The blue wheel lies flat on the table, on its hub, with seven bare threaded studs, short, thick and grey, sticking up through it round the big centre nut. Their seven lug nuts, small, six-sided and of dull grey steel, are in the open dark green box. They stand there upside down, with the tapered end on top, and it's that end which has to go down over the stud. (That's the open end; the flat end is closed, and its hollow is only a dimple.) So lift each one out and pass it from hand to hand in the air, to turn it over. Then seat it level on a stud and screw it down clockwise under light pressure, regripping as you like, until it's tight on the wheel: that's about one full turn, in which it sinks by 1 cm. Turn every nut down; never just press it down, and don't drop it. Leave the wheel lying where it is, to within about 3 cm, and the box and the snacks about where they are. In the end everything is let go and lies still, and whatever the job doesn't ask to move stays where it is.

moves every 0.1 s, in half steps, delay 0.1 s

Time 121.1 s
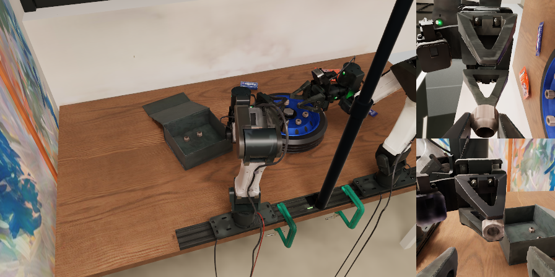C545 R574676463405499470470500595052 L565675463588502547499600496020

R481498499
R466498496
R459500493
R461500497
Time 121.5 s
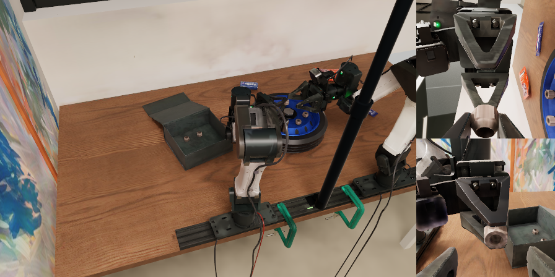C545 R571675462405499468468502595052 L565675463588502547499600496020

R470502501503506500500
R475502504504508501500
R484500506506506502500
R489498505505506503500
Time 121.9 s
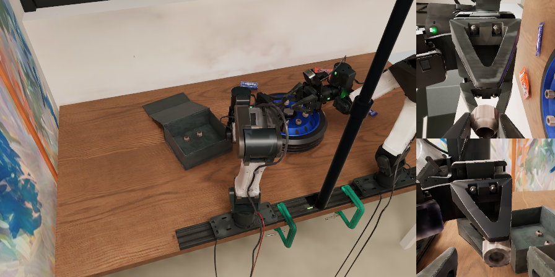C545 R567675461405500468468503595052 L565675463588502547499600496020

R494500505503506502500
R495502504
R495504504
R496504502
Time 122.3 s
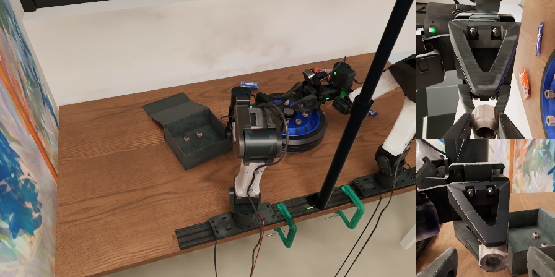C545 R566675461405499469469501595052 L565675463588502547499600496020

R496502502
R499502502
hold
hold
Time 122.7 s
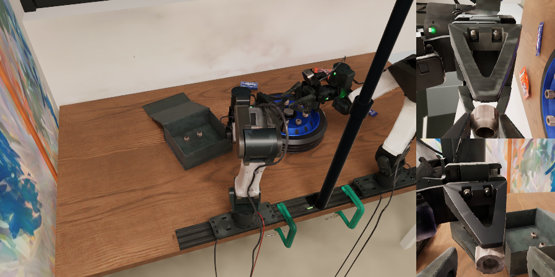C545 R566675462405499470470501595052 L565675463588502547499600496019

hold
hold
R501502498498498499461
R501502498498498499461
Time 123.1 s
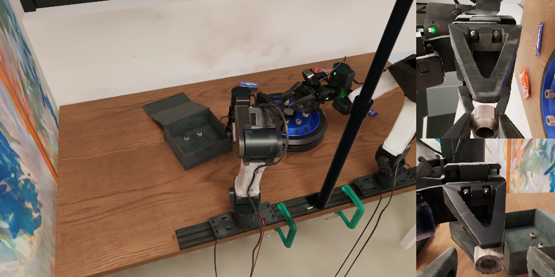C545 R566675462404499470470500596042 L565675463588502547499600496019

R501502498498498499482
R501502498498500499494
R501502498498500499494
R501502498498500499494
R503502500498500499504 L493498495500498500523
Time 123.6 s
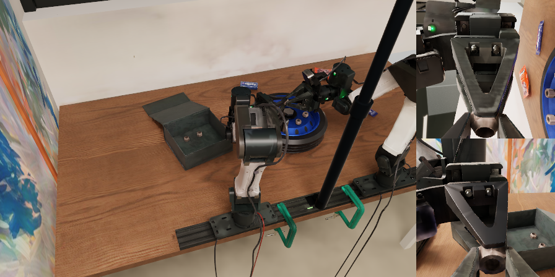C545 R566675461405499470470500595020 L565675463588502547499600496019

R504502501 L486498492501496498523
R518508513508516496500 L460506491484478491513
R529514525513532492500 L431516491465460483500
R531520543553550476500 L401534499438438466500
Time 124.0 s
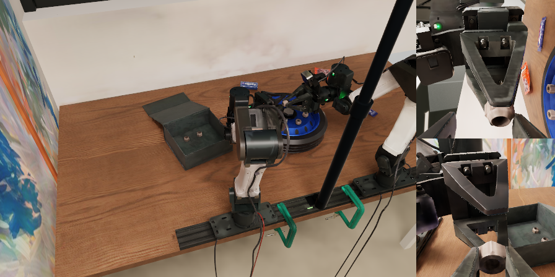C545 R567678462404503472472505596020 L562675463586502551501600494041

R526526564589560457500 L383542513420420451500
R518516576624536438500 L371558524408410436500
R507500591642510423500 L363560529410404427500
R503498590635476411500 L356564528414398420500
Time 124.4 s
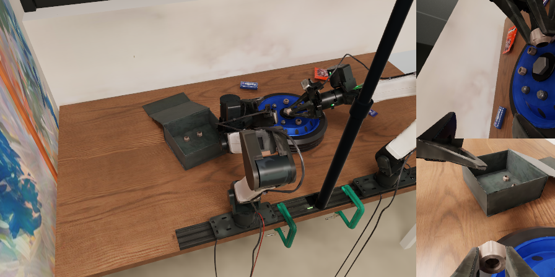C545 R572689466408540497493491599020 L545679464562512577531587462041

R505506584619452403500 L352566526416396417500
R506518575595430398500 L350558527425392418500
R506526565578416399500 L347542530433388421500
R503522556561400406500 L344542528436382424500
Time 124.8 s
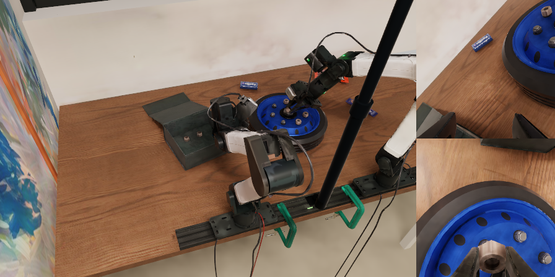C545 R574694473444583502452466581020 L525691468526537589580544458041

R501522544546392410500 L342548524438376428500
R496526537529406430500 L339548521445370435500
R494532530519422448500 L335550519447366443500
R497532522510450468500 L349574509446368455500
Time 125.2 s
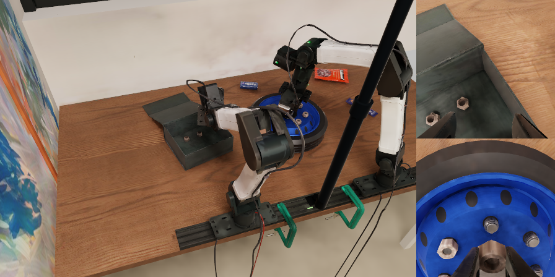C545 R575700477489599497409491540020 L503699473494567574600502506041

R494528515505470482500 L366594504445372467500
R495512511503486492500 L410604493455408481500
R494500508504492498500 L442600489465442490500
R494492505 L469572485476470496500
